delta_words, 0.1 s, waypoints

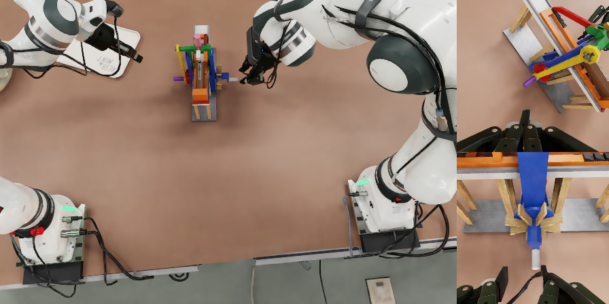R 42 1010 639, -60 80 -3, -4 1 100, 45. L -294 896 632, 57 82 2, 68 -47 -56, 0. Camera 1088, -1 94 33, 100 1 0

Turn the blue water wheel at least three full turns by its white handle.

R left 5 down 6 away 13 cw 1 tipright 2 close 1 L left 25 up 51 near 24 tipnear 10 ccw 13 tipright 1
